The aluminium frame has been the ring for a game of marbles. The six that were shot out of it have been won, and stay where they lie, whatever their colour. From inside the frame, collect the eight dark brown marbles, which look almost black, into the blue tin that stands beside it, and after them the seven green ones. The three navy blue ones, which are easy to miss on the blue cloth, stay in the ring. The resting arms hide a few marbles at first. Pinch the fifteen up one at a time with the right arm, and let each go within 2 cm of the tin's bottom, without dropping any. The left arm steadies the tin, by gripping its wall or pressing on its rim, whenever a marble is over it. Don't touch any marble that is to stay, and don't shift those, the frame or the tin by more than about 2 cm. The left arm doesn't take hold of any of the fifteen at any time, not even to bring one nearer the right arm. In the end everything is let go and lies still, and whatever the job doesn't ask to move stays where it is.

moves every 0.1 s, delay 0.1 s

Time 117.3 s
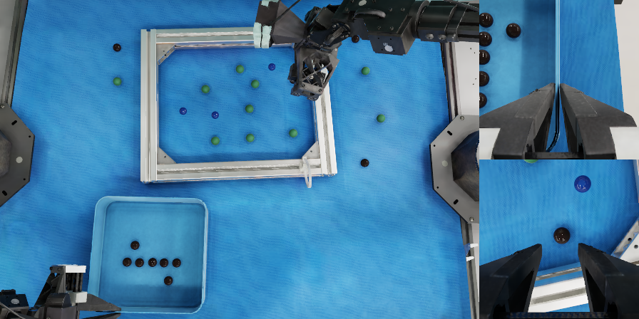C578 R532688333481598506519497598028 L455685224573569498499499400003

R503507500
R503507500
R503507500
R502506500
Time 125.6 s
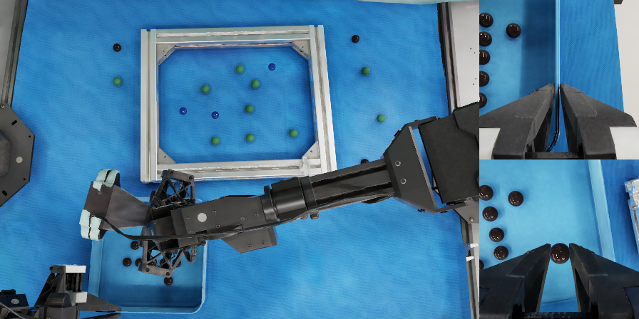C578 R466683259468594508520498598014 L455685224573569498499499400003

R487518481
R492517487
R494516492
R496517494
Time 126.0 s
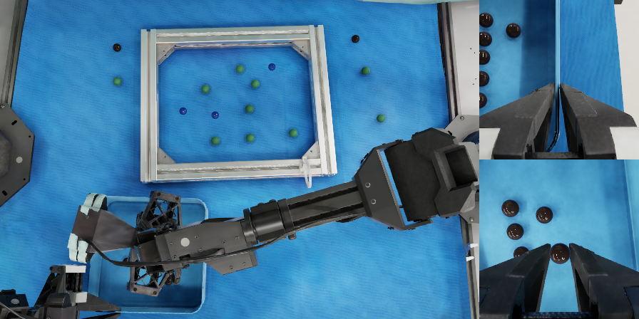C578 R463689255468594509520498598014 L455685224573569498499499400003

R496514494
R497511493
R498509493
R499509494
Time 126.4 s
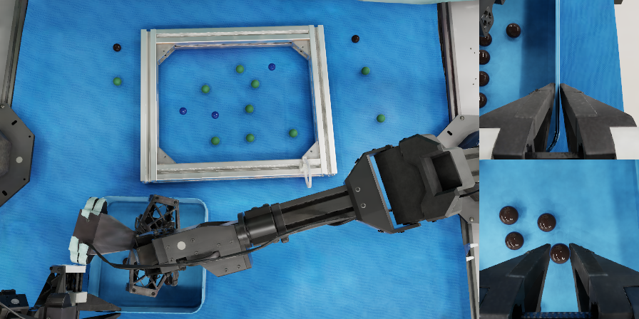C578 R463693254468594509520498598014 L455685224573569498499499400003

R499509496
R499509496
R500508496
R501507496
